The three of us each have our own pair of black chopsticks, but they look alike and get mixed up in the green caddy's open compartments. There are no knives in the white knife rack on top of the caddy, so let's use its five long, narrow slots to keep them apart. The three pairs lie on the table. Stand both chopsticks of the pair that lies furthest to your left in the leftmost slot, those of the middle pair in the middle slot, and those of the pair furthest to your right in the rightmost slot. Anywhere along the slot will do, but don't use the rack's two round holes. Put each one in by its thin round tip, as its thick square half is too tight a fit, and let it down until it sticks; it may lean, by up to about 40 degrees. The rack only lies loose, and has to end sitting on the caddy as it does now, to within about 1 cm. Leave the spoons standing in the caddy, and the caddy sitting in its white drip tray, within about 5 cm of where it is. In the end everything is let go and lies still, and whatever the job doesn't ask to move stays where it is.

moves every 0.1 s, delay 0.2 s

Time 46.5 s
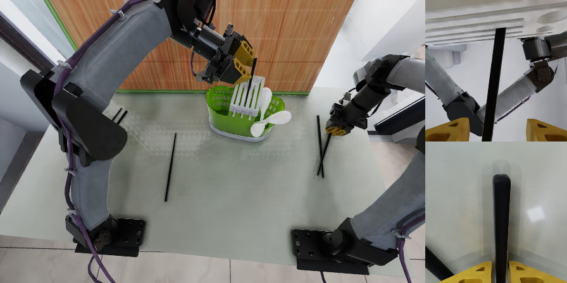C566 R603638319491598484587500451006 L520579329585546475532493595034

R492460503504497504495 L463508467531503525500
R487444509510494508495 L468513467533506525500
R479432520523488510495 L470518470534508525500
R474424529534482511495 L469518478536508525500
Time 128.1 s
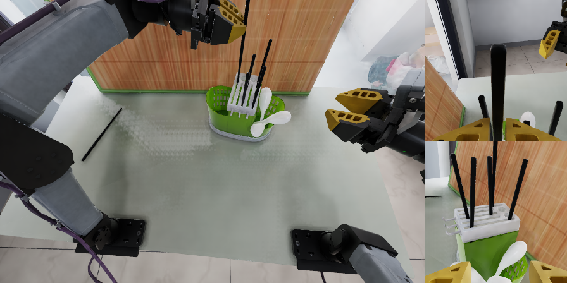C566 R557569301425512565563488576034 L517550334598517488487506401006

L503487508508501495496
L503487508509501495496
L503487508509501495496
L503487508508501495496
L503487508508501495496
L503487508508501495496
L503487508508501495496
L503487508509501495496
L503488507508501495496
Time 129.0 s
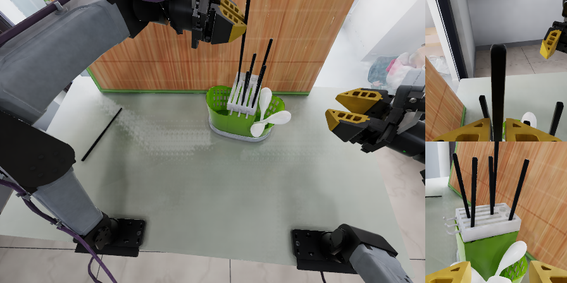C566 R557569301425512565563488576034 L517550335598517488487507401006

L502489505507501496496
L501490504507501496496
L501490504507501496496
L501491503506501496496
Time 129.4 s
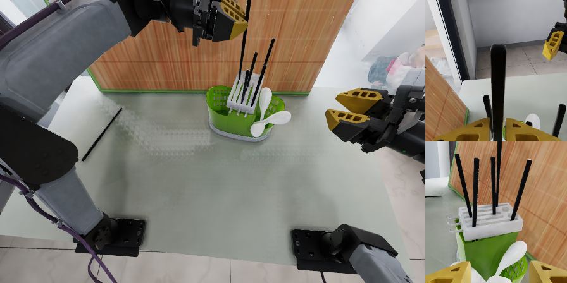C566 R557569301425512565563488576034 L518549336598516488487508401006

L501491503506501496496
L501491503506501496496
L501492503506501496496
L501492503506501496496
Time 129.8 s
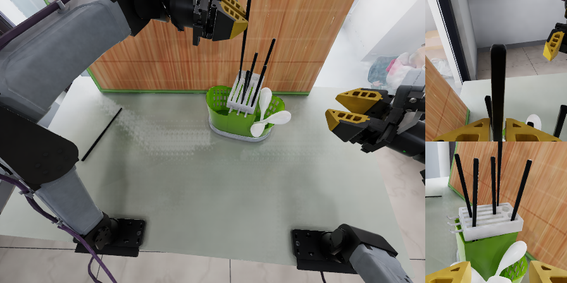C566 R557569301425512565563488576034 L518549336598516488487509401006

L500493503505501497496
L500495502504501498496
L500495502503501498496
L500495502503501498496
